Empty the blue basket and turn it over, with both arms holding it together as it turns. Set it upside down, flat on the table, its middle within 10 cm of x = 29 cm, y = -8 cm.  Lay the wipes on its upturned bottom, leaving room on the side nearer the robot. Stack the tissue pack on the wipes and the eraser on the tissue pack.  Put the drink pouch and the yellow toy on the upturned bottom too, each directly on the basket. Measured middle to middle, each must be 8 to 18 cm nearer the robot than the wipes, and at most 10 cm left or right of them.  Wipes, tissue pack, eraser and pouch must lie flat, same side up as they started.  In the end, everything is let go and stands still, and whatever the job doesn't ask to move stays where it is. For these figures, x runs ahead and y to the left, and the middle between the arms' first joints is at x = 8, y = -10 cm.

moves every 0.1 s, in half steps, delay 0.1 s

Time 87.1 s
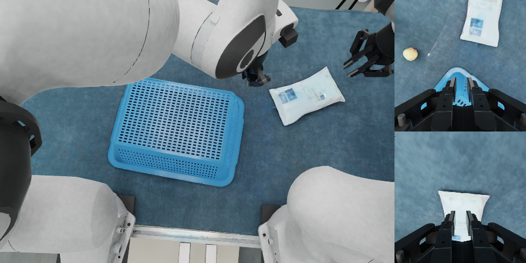C573 R603682347473596497543509410018e579544269 L534668331514599501548494412017e455541265

R519522519489508491500 L585538480497512508500
R515530519491508493500 L579556480495514508500
R515540517494506494500 L565572485495514512500
R517548515492506495500 L559584488495516516500
R515546513492506497500 L549574489493512513500
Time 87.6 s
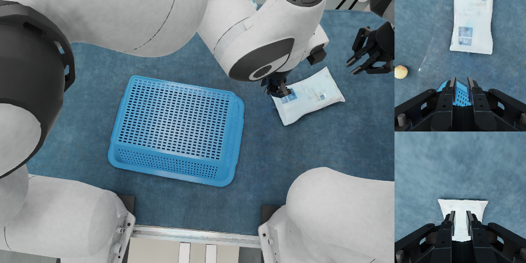C573 R606684349478597495540504408018e580545271 L546675329507600503538501408017e458546279

R513544513494504496500 L537572491493508511500
R511540515494504498500 L524566498495504508500
R511536513494504498500 L512562501495502508500
R511534513494504498500 L510556499497502508500
R509532513494504496500 L510550497496502506500
